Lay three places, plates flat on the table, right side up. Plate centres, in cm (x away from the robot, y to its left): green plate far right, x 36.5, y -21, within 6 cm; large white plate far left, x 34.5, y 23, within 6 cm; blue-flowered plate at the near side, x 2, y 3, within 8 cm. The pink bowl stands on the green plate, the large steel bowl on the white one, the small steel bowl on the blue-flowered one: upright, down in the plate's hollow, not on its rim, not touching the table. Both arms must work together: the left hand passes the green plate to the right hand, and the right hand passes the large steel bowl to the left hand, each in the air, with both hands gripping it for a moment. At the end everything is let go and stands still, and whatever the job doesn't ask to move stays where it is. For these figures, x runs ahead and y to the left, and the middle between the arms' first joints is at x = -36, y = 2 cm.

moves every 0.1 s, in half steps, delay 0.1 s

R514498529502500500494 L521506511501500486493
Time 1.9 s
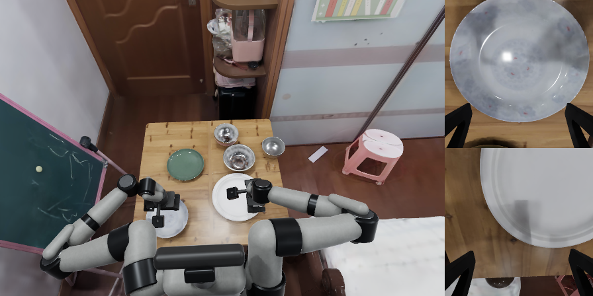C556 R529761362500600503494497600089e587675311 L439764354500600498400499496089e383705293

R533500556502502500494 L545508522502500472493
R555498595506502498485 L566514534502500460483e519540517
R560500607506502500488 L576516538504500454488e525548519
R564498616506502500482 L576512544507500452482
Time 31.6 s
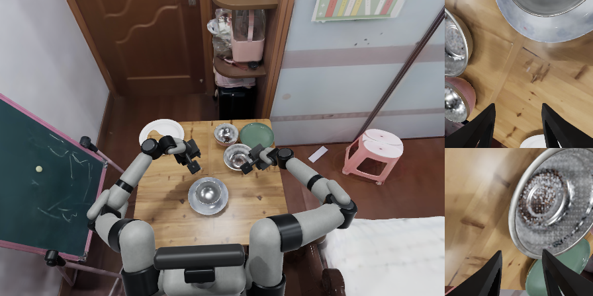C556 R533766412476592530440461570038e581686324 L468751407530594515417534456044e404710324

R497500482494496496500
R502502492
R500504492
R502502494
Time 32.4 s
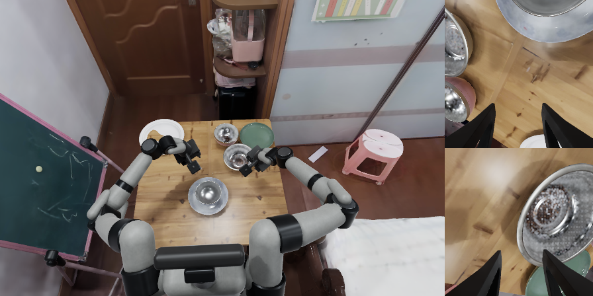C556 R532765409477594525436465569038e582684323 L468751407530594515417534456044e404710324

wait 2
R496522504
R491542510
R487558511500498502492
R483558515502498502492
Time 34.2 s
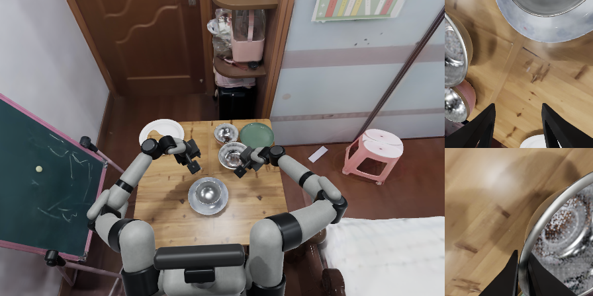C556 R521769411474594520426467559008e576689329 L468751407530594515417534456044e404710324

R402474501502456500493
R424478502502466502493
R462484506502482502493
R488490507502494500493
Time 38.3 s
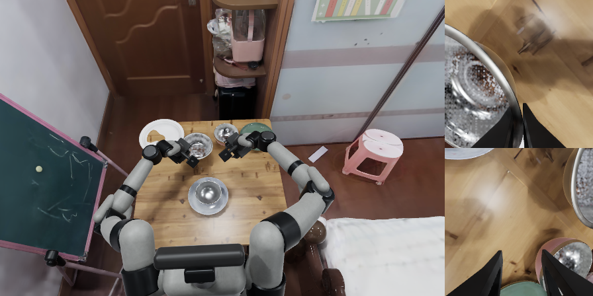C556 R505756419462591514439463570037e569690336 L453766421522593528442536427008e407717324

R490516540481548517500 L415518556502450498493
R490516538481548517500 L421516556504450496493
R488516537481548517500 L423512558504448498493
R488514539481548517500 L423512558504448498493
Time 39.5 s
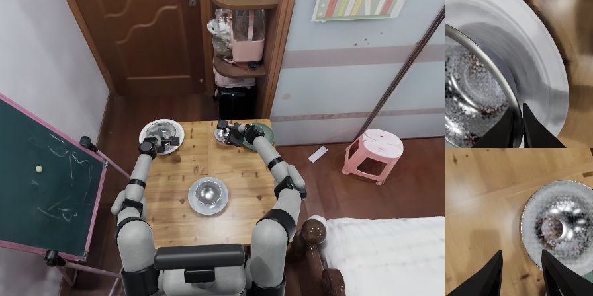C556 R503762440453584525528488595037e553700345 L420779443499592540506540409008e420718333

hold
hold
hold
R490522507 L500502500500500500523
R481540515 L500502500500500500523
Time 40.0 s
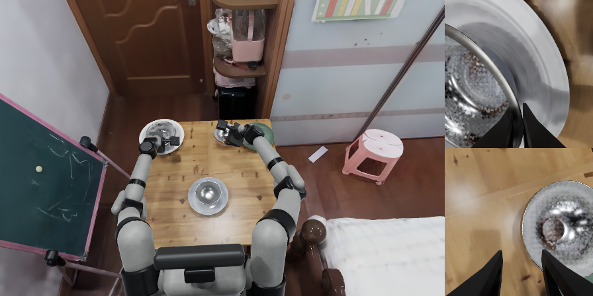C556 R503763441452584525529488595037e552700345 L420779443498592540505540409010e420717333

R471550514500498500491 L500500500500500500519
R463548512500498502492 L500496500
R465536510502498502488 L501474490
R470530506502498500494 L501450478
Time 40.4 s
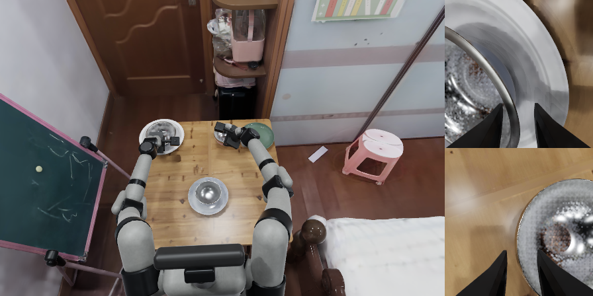C556 R500772444453585525530489595027e543703347 L420778443498592540505540409029e419718332

R482518505502498500474 L499430452500500500533
R490506503500498500478 L494428430498498500533
R496500502500498500491 L492444425496498502540
R498502500500498500493 L492458433496498502531
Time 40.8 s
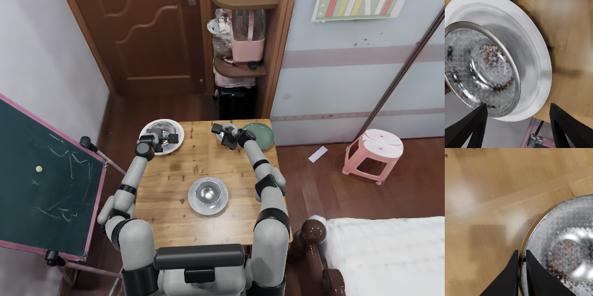C556 R497775445452584525530489595007e538704348 L421762435498591542505542410065e409719324

R498482500500498500493 L498484460496500500520
R498462498500498500494 L497502482496500498506
R500446500 L498510492
R506436508 L498508494
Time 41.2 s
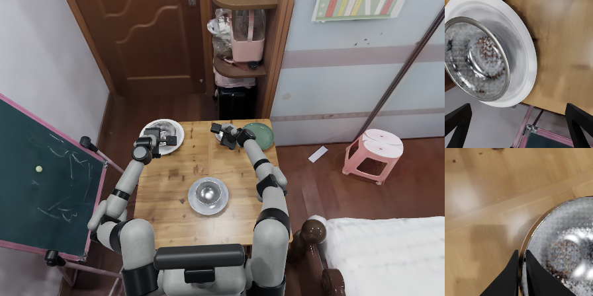C556 R496772444452584524529490595007e539703348 L421757429498591542504542409089e404719319

R508458506 L498506494
R502482502 L498506494
L498506496
hold
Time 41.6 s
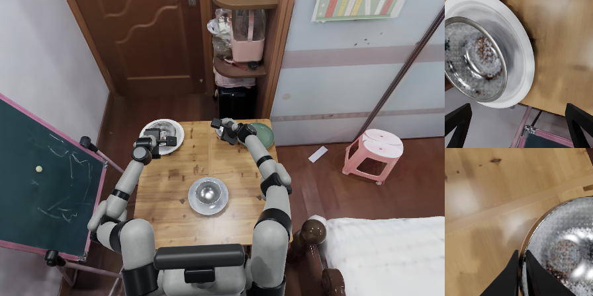C556 R496766445452584525529489595007e542700348 L421758429498591541505541409089e403719319

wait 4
R532494508500514500494
R561488513500528500494
R603486524502546498494
R623488527502554498494
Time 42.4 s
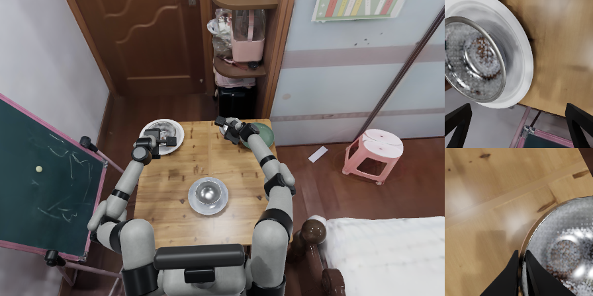C556 R503764446455584530541490591007e546700347 L420758429499591541505541409089e403719319

R621500527502552498494
R615510526502546498494
R579534518500532500494
R558554509500520500494
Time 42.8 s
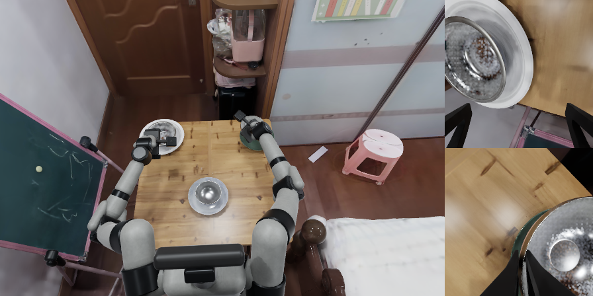C556 R525764451468584543568489572007e551701346 L420758429499591541505541409089e403719319

R522552503500508500494
R498534504
R492508508
R494500508
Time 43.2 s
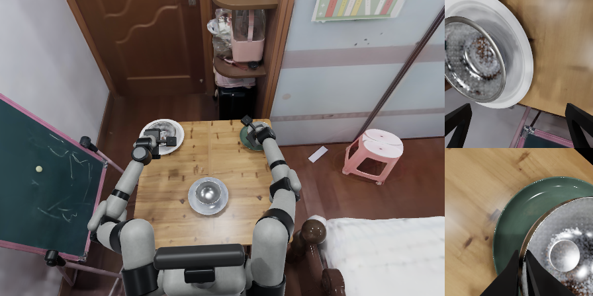C556 R531772451471585544573490568007e549703346 L420758429499591541505541409089e403719319

R500500504
R500500504
R502500504
R502500504
R500500504
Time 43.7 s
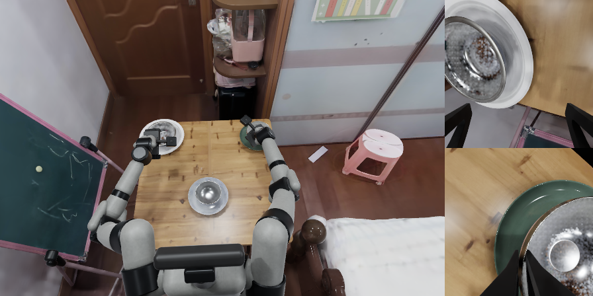C556 R531772451470585544572490568007e549704346 L420758429499591541505541409089e403719319

hold
hold
hold
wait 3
R500498500500500500520
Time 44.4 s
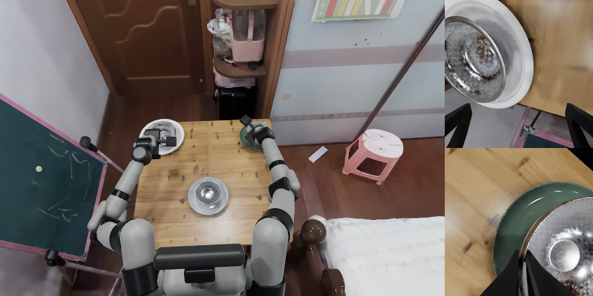C556 R531772452471584545572489568007e548704346 L420758429499591541505541409089e403719319

R502498500500500500520
R502498500500500500516
hold
R509478486
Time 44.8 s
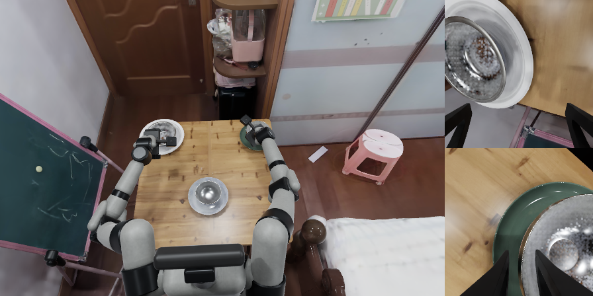C556 R531772452471584545572489568025e550704346 L420758429499591541505541409089e403719319

R515456475
R527434451500502498536
R534426432498502496536
R528442427496500496540
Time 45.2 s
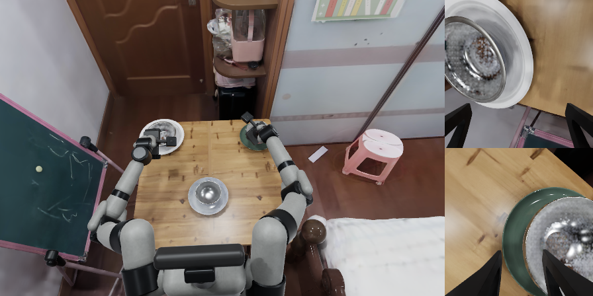C556 R531760446469583546572489568047e560702341 L420758429499591541505541409089e403719319

R525458437496502496533
R516488459496502498522
R509504480496502498508
R507512490
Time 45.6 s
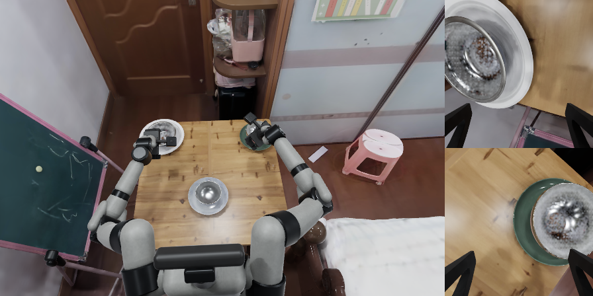C556 R533751437470583546572488568088e571699334 L420758429499591541505541409089e403719319

R504508492
R502506494
R502508494
R502504496
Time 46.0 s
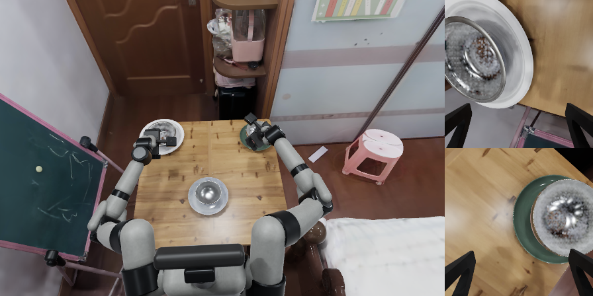C556 R534752437471584546573488568088e571699334 L420758429499591541505541409089e403719319

R500504496
R500504496
hold
hold
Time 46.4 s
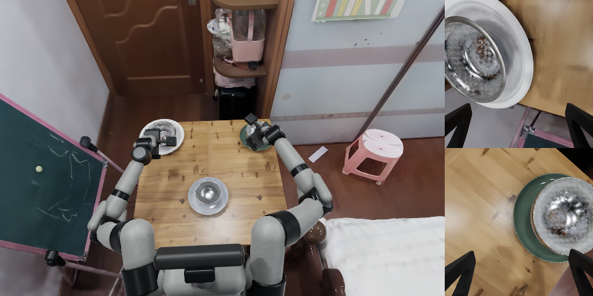C556 R534752436471584546573488568088e571699334 L420758429499591541505541409089e403719319

hold
hold
hold
hold
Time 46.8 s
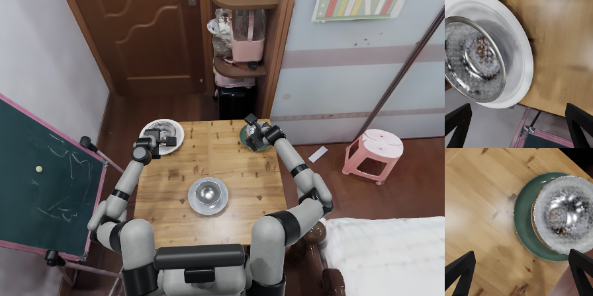C556 R534753436471584545573488568088e571699334 L420758429499591541505541409089e403719319

hold
hold
hold
hold
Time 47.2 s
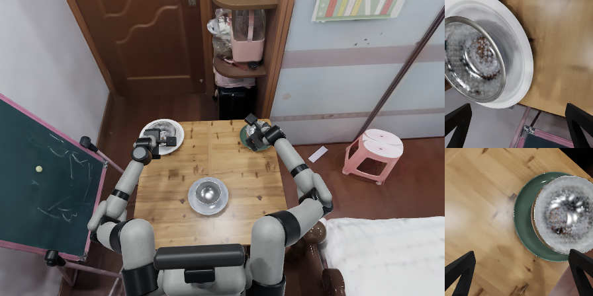C556 R534753436471584545573488568088e571699334 L420758429499591541505541409089e403719319

hold
hold
hold
hold
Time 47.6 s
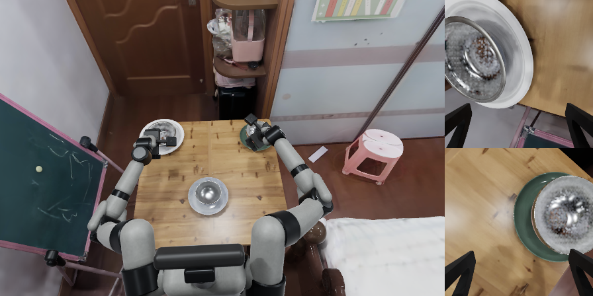C556 R534753436471584545573488568088e571699334 L420758429499591541505541409089e403719319

hold
hold
hold
hold
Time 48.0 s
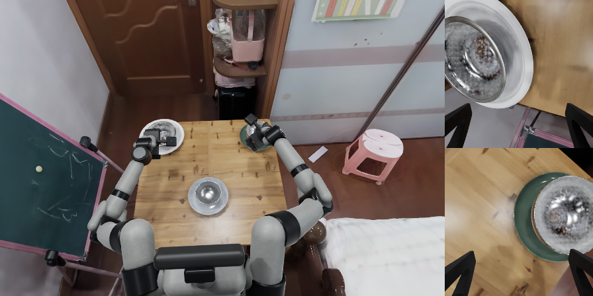C556 R534753436471584545573488568088e571699334 L420758429499591541505541409089e403719319

done
